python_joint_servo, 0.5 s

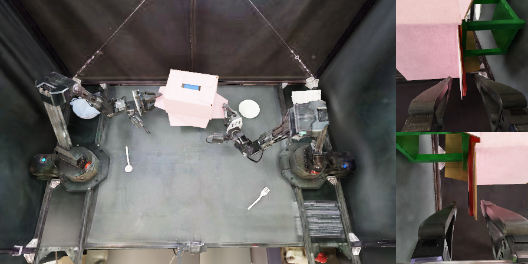R joints -6 20 52 -119 81 73, 227 -128 111, 91 42 -3, 2 3 100, 35. L joints 65 21 53 50 -77 78, 282 148 115, 25 -97 -2, -2 2 -100, 35. Camera -308 4 1033, 42 -2 -91, -2 -100 1
right.servo_j([-0.103, 0.343, 0.903, -2.079, 1.410, 1.269])
right.gripper.move(0.035)
left.servo_j([1.127, 0.369, 0.926, 0.866, -1.349, 1.367])
left.gripper.move(0.035)

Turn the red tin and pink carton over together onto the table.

right.servo_j([-0.107, 0.341, 0.886, -2.075, 1.414, 1.258])
right.gripper.move(0.000)
left.servo_j([1.131, 0.372, 0.921, 0.861, -1.355, 1.372])
left.gripper.move(0.000)
